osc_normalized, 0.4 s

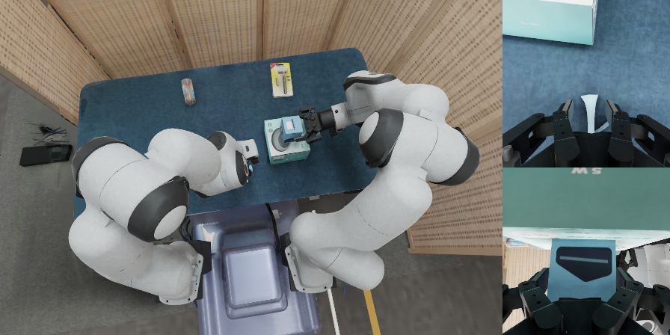R 456 -233 138, -7 94 -33, -100 -8 -1, 80. L 347 -39 48, 5 -27 -96, -98 -18 0, 43. Camera 20 -35 1074, 30 -2 -95, -8 -100 -1

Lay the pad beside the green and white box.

[0.000, -0.001, 0.116, -0.005, -0.006, 0.001, -0.99, 0.002, 0.002, -0.081, 0.000, 0.002, 0.005, 0.95]
